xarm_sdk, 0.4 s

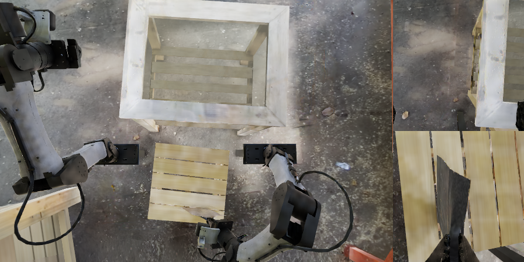R -252 -69 16, 30 43 -85, 95 -22 22, 8. L 276 352 315, 48 1 -88, 1 -100 0, 94. Camera 6 9 941, 9 -3 -100, 0 -100 3
right.set_servo_cartesian([-251.9, -69.1, 15.5, 165.4, -28.5, 83.9])
right.set_gripper_position(74)
left.set_servo_cartesian([276.0, 352.4, 315.4, -179.9, -28.9, 0.6])
left.set_gripper_position(850)

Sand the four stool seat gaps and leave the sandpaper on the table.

right.set_servo_cartesian([-251.9, -69.1, -1.4, 165.9, -28.6, 83.5])
right.set_gripper_position(0)
left.set_servo_cartesian([275.9, 352.3, 315.6, -179.9, -28.9, 0.6])
